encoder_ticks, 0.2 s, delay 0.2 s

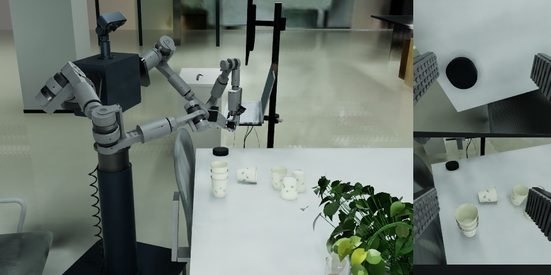R joints -39 48 51 -93 119 53 -53, 475 -71 346, 1 87 -49, 100 0 2, 78. L joints 42 92 -98 -107 -23 150 -28, 379 429 170, -1 0 -100, -3 -100 0, 81. Camera 980 -1613 899, -32 88 -34, 94 34 0
1606,2589,2632,985,3396,2654,1442,78,2524,3098,929,830,1790,3756,1730,81

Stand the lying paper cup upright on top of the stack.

1604,2591,2630,982,3397,2655,1443,80,2511,3098,952,865,1775,3722,1716,81
